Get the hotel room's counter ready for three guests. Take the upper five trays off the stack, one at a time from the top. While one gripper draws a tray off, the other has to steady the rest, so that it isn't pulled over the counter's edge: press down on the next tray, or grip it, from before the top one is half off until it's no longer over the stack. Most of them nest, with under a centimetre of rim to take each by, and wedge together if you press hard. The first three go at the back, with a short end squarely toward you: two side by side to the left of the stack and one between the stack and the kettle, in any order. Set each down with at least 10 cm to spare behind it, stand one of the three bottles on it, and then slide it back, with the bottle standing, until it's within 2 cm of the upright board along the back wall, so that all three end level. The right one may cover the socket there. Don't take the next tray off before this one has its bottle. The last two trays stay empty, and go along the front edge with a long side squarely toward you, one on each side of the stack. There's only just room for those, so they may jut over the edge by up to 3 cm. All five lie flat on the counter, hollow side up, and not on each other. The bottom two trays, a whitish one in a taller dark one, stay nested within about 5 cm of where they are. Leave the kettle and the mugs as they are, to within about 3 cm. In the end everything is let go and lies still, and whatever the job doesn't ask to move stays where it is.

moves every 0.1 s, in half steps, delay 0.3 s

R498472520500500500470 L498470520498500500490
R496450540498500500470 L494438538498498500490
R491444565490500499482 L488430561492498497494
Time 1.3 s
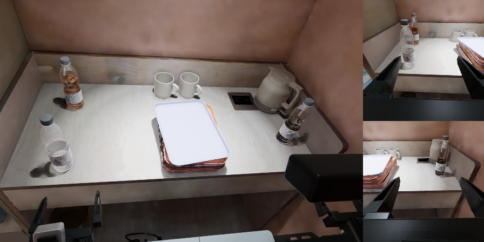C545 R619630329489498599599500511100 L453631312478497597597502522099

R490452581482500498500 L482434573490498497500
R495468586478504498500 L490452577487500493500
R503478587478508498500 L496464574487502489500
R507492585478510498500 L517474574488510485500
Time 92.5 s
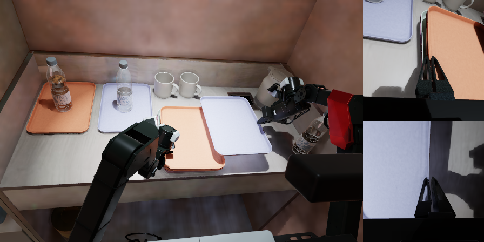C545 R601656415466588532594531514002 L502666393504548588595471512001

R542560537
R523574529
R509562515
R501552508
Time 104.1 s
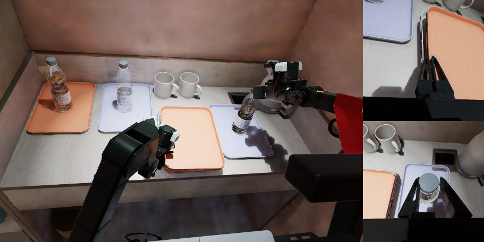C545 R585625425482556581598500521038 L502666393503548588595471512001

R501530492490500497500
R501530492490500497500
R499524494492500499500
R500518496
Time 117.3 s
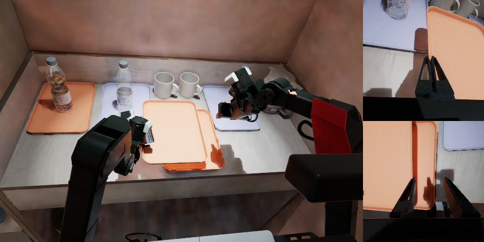C545 R553637392482585549598514512030 L484658392504547588594469512001

R519570514487498509500
R519574514487498509500
R519572512487500507500
R515550508490500503500
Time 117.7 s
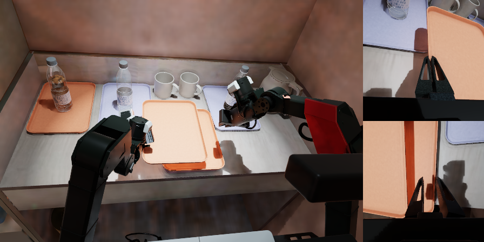C545 R555648394474587542597523512018 L484658392504547588594469512001

R509540509494500503500
R503536512
R503536512498500502500
R503534506
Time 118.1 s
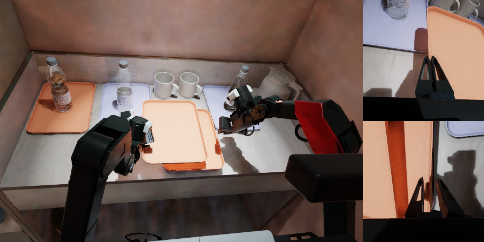C545 R556658396470589536596527511018 L484658392504547588594469512001

R499528506
R497522506
R497518508
R497518506
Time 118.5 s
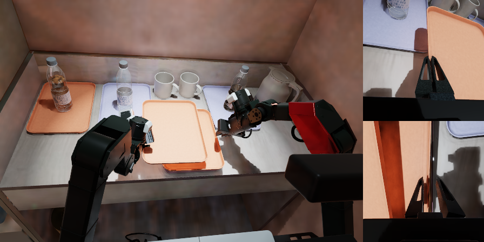C545 R556664398470589535595528510018 L484658392504547588594469512001

R497516506
R497512506
R498510504
R498506504498500502482
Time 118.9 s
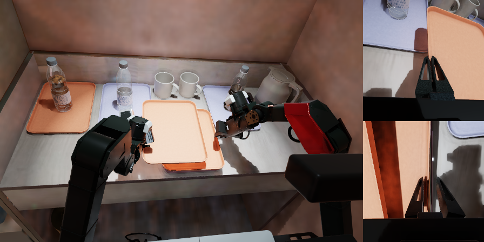C545 R556666399470589535595528510018 L484658392504547588594469512001

R500502502500500502482
R502502502500500500494
hold
hold
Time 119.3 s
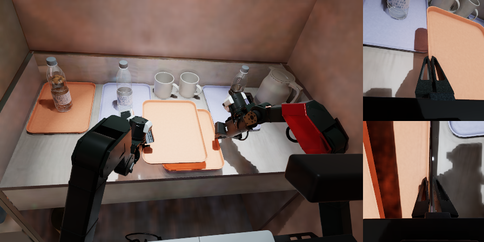C545 R555668399470589534595528510002 L484658392504547588594469512001

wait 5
L482502484500490502499
L463500468500480502499
L451500453500474502499
L447502448498474502499
L445502448500472502499
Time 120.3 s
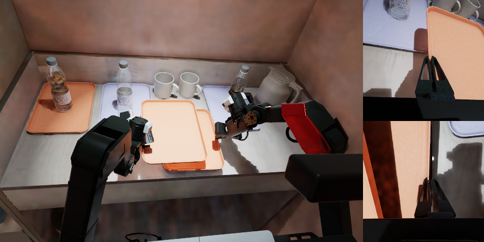C545 R555668399470589534595528510002 L481658389499547588593469518001

L445502448500472500499
L447504446498472500499
L445502446498470502499
L445502446500468502499
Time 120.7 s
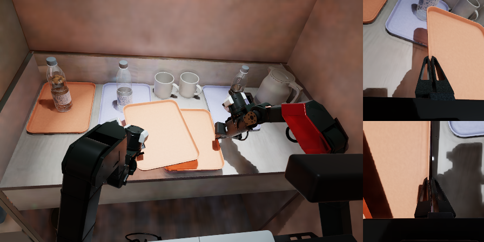C545 R555668399470589534595528510002 L471658380482548586588469536001

L447504444498470502499
L447506444498470504499
L445502444498468504499
L447502444498466502499
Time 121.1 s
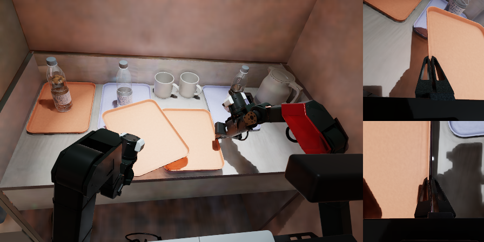C545 R555668399470589534595528510002 L461658370464548580578469554001

L447502444498466502499
L447502446498464502499
L445502446498464502499
L445500448498462504499
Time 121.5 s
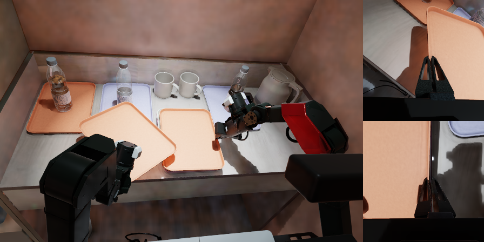C545 R555668399470589534595528510002 L451658359447548570564469570001

L441498448498460504499
L451502453496460504499
L458506457498460504499
L473516469498462504499
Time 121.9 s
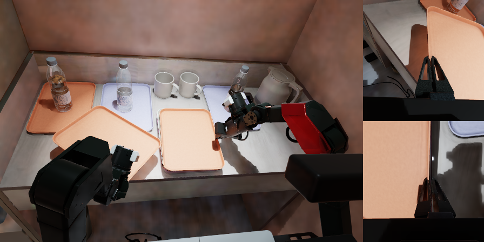C545 R555668399470589534595528510002 L441659349431549553544470585001

L483524474496462504499
L494530481492462503499
L503532488493462505499
L507536495493466505499
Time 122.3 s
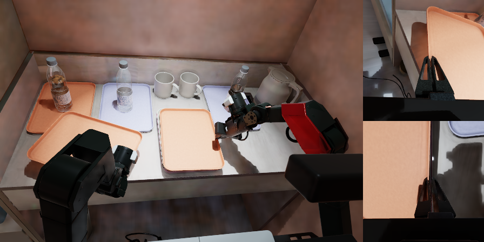C545 R555668399470589534595528510002 L435662342419549532517467593001

L508538499491472505499
L506536499492478503499
L504532500494486503499
L500526498496492504499
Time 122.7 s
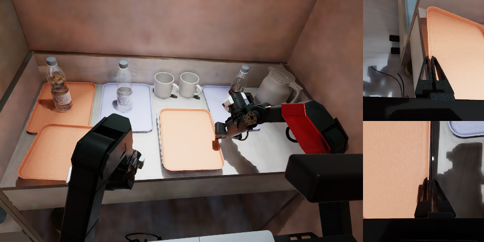C545 R555668399470589534595528510002 L436669339413549509492468595001

L498520496496494504499
L498516496496496504499
L498514498
L498514498
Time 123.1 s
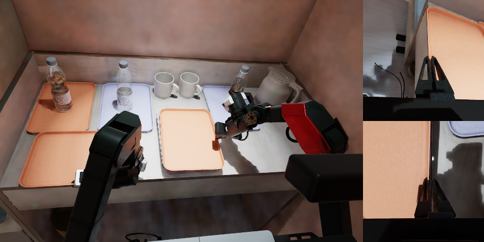C545 R555668399470589534595528510002 L437674340413549502485469594001

L496514498
L496510498
L496506496
L496506496
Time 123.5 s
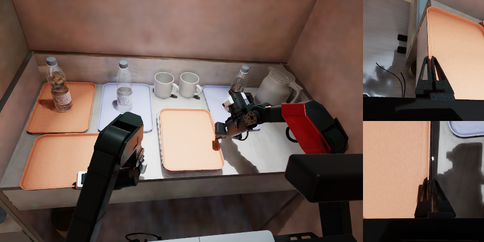C545 R555668399470589534595528510002 L437677340413548501484470594001

L498504496498502502517
L498502496498502502517
L497502494496500502512
L497502494494500501500
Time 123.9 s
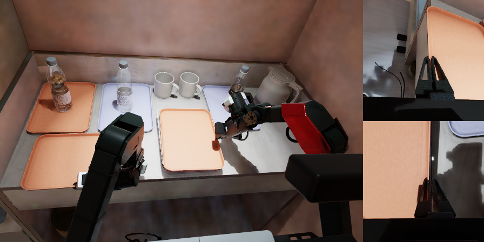C545 R555668399470589534595528510002 L437678340413549502484469594005

L497500494494500501500
L496500496
hold
hold
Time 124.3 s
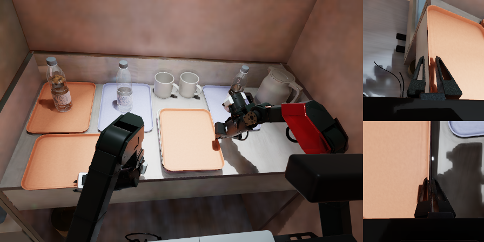C545 R555668399470589534595528510002 L437678340413548502485469594017

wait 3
R508482501500500504499 L508488497
R518466502499500508499 L517476496
R544470505499500506499 L526466497498512500500
R561476512 L534458499496524496500
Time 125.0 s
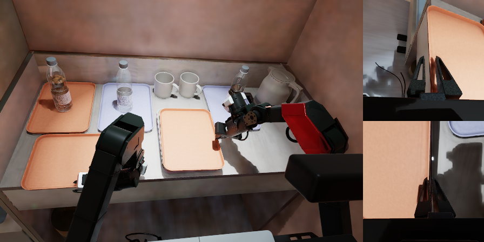C545 R556668399469589533595529510002 L436677339412548500485471595017

R571482513 L545456511493532493500
R575486514 L552460523493534493500
R571484513 L557466534493534493540
R565484515504504502499 L558468540493534493540
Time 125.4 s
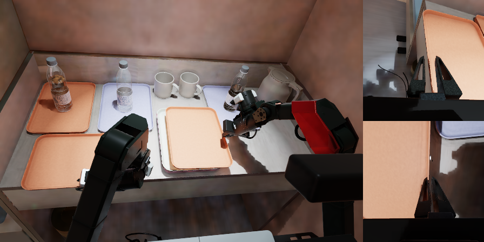C545 R565666399468589532595530511002 L442670339413549510497476597017

R539486512504502502499 L556470542495532491540
R515488508 L556472542495532491540
R500488504 L558470544495532491527
R496490502 L560470546495534491511
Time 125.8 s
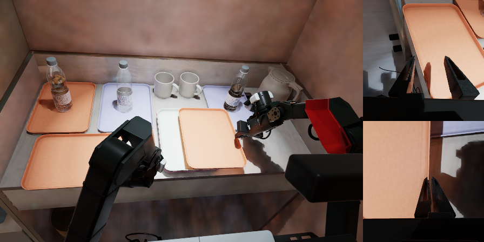C545 R577666401469589532595530509002 L453664346419553525520484597062

R496490502 L559470548495534491500
R496492502 L560472546495532489500
R498496502 L560472546495532489500
L560470546495532491500
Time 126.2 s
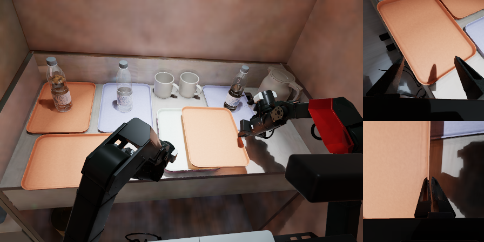C545 R578665401468589532595531510002 L463659354429559539542491590089

L558468544495532491500
L560468544495532491500
L560468544495532491500
L560470546493532491500
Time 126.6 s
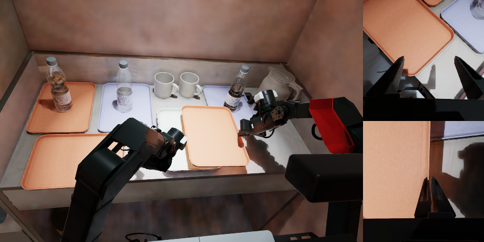C545 R578664401468589533595531510002 L474655362442565549562495579089

L558468546493532489500
L558468546493530491500
L556468546493530491500
L556470546493532491500
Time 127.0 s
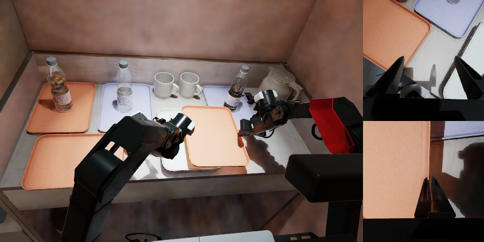C545 R577664401468589533595531510002 L486649371459571557578496562089

L554468546493530491500
L554470544493530493500
L552472544493530493500
L544474539495526493500
